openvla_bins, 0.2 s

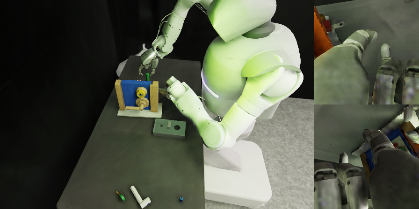R -69 -195 1179, -9 81 57, 99 13 -3, 45, tips -55 -63 201, -52 -116 200, -29 -73 101, -9 -76 96, 11 -84 87. L 1 -99 1130, -76 -43 48, 50 9 86, 18, tips -43 82 193, -43 109 193, -23 80 98, -2 81 92, 15 86 84. Camera 826, 0 -70 -72

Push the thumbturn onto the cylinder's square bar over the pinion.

128 124 134 130 126 128 130 128 128 128 128 128 128 128 128 128 128 128 128 128 128 128 128 128 128 128 128 128 53 128 128 128 128 128 128 128 128 128 128 128 128 128 128 128
